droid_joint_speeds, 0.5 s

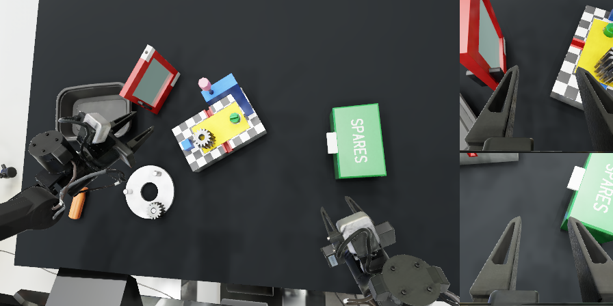R joints 12 47 -22 -14 8 -13, 266 -260 176, 74 35 -58, 43 -90 0, 39. L joints -25 89 -49 -34 -7 17, 430 135 151, 70 -52 -49, -61 -79 -3, 48. Camera 299 -196 730, 11 22 -97, 2 -97 -22

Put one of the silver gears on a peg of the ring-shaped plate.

[0.00, 0.00, 0.00, 0.00, 0.00, 0.00, 0.57, -0.43, 0.35, -0.83, 1.05, 0.24, 0.14, 0.49]
